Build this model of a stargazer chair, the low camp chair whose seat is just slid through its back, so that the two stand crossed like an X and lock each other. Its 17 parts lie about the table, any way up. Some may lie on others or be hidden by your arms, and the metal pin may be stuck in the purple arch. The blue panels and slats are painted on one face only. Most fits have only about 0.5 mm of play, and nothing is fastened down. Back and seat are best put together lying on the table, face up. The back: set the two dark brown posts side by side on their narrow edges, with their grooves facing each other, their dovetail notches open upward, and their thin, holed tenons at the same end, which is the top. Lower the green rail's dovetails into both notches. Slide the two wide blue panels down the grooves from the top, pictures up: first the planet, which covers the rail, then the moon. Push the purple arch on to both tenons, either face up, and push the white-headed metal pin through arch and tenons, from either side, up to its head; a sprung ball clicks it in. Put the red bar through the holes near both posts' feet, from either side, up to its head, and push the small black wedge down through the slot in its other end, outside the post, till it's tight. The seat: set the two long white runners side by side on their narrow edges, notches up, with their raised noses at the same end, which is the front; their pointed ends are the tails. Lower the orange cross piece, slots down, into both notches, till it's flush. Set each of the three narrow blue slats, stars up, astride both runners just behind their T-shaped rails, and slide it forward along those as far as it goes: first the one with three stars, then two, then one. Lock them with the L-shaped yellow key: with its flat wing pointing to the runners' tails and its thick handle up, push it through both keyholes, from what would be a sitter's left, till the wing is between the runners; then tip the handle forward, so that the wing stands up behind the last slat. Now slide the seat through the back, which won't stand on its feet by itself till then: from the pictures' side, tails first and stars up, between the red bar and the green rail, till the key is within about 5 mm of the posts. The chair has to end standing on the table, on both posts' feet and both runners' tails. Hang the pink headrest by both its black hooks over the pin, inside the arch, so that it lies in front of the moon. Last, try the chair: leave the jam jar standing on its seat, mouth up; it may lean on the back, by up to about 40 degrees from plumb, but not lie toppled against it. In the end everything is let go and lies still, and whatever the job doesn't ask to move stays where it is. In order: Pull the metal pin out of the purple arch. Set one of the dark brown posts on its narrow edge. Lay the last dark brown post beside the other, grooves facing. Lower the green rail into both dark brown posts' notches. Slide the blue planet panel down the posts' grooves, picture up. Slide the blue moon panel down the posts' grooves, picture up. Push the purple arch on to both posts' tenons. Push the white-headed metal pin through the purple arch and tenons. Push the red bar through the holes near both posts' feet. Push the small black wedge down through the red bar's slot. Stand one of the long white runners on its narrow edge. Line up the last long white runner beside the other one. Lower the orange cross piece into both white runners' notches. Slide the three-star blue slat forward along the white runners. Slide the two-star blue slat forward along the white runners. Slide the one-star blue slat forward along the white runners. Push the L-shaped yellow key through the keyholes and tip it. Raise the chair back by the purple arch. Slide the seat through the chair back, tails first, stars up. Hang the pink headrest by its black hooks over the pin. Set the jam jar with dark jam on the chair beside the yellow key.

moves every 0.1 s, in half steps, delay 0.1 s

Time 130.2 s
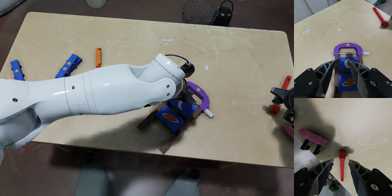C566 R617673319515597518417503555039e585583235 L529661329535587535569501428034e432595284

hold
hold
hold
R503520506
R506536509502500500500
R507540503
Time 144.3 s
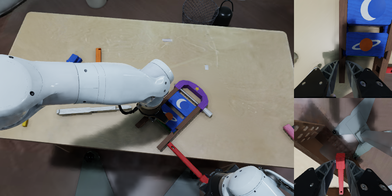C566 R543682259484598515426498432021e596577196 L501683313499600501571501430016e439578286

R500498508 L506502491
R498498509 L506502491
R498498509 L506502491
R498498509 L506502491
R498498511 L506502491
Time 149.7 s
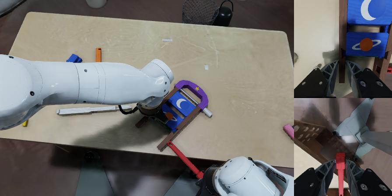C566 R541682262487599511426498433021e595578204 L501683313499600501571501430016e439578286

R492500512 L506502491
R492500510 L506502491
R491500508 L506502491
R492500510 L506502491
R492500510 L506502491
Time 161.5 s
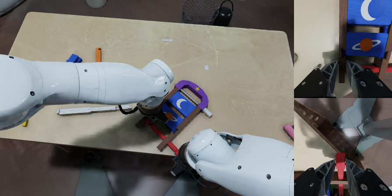C566 R525684280486598515427500431022e584567237 L501683313499600501571501430016e439578286

R500500500500500500490 L506502491
R500500500 L506502491
L506502491
L506502491
L506502491
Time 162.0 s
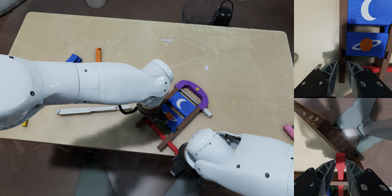C566 R525684280486598515427500431021e584567238 L501683313499600501571501430016e439578286

R500496500 L506502491
R502494498500500498490 L506502491
R506492497 L506502491
R505492495 L506502491
R502496500 L506502491
R498498502 L505502493
R495498505 L505502493
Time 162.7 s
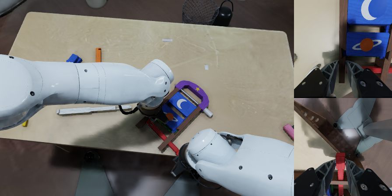C566 R526683279487598515427501431021e584567237 L501683312500600500571501430016e439578286

R495498507 L505502493
R495500507 L505502493
R497500507 L505502493
R497498507503500504490 L505502493
R497498507505500503490 L505502493
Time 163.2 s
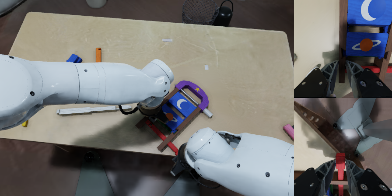C566 R525683280487598514428500431021e584567238 L501683312500600500571501430016e439578286

R497500507505502503490 L505502493
R495500507505502503490 L505502493
R495498507505500505490 L505502493
R498498509507500505490 L505502493
R498498509507500505490 L505502493
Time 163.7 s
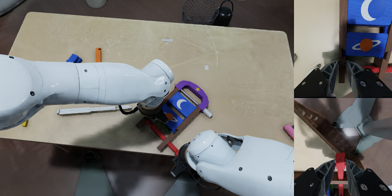C566 R525684280485597516427500431022e585568236 L501683312500600500571501430016e439578286

R496498509505500503490 L505502493
R496498509505500503490 L505502493
R496500509505500505490 L505502493
R494498509 L505502493
R494496509502500500490 L504502491
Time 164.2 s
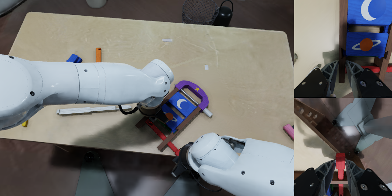C566 R525684280483597518427500431021e585568236 L501683312499600501571501430016e439578286

R492494510 L506502491
R492494512500500498490 L506502491
R492494512 L506502491
R490492514500498500490 L506502491
R485492519 L506502491
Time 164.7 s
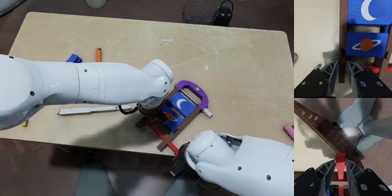C566 R525684280486598515427500432021e584568237 L501683313499600501571501430016e439578286

R482492522502500500490 L506502491
R500500500500500500490 L508502488
R500500500500500500490 L510502486
L512502486
L510502486
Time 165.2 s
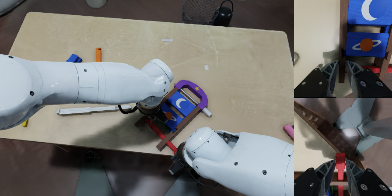C566 R524684281487598514427500432022e583568239 L500683313499600501571502430016e439578286

L510502486
L510502486
R504500497 L510502486
R507500493 L510502486
R509500492 L510502486
R510500490 L508502488
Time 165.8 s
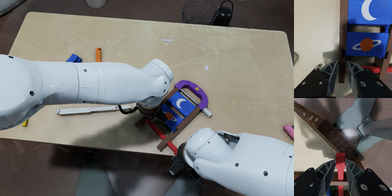C566 R525684280487598515427500432021e584568238 L500683313499600501571501430016e439578286

R512500488 L508502490
R510502488 L506502491
R506502491 L505502493
R504502491 L503502495
R505502493 L501502496
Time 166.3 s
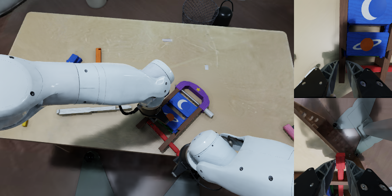C566 R526684279486598515427500432021e585567236 L501683312500600500571500430016e439578286

R503504493 L501502496
R503504493 L502502498
R505504493 L501502496
R503504493 L501502496
R501502496 L502502498
L502502498
L502502498
R506500491 L502502498
R515500483 L502502498
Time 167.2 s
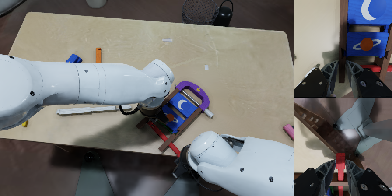C566 R527684278487598515427500432021e586567235 L501683312500600500571500429016e439578286

R521500480 L502502498
R521500480
R519500482
R519500482
R519498482
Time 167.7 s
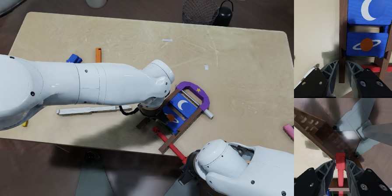C566 R531684273487598514427500432021e588567230 L502683311500600500571500429016e439578286

R519498482
R519498484
R519498484
R519498484
R519498484
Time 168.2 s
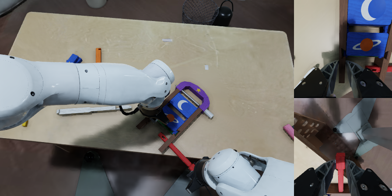C566 R537684267487598514427500432021e592567222 L502683311500600500571500429016e439578286

R519498484
R519498484
R519498484
R519498484
R518498486
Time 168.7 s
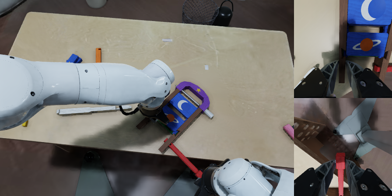C566 R542684262487598514427500432021e594567214 L502683311500600500571500429016e439578286

R514498489
R511498492
R506498497
R507498497
R509498494
